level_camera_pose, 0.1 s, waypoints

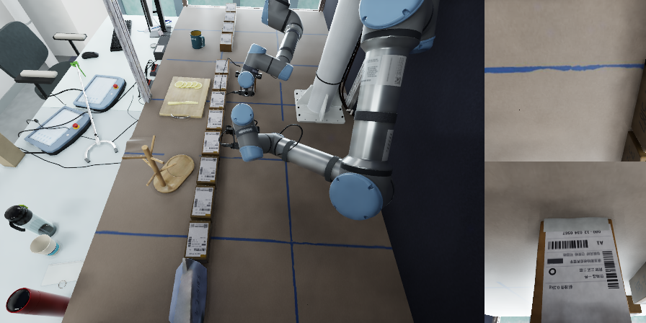R 54 885 1228, 9 51 86, -99 0 11, 79. L 14 871 757, 2 88 48, -100 0 4, 87. Camera 1003, 1 82 57, 100 -1 0
R513721557509551586401500511079 L504718439502588548400500504087

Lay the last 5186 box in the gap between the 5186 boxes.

R513720557509550586401500511041 L504718439503588548400501505088
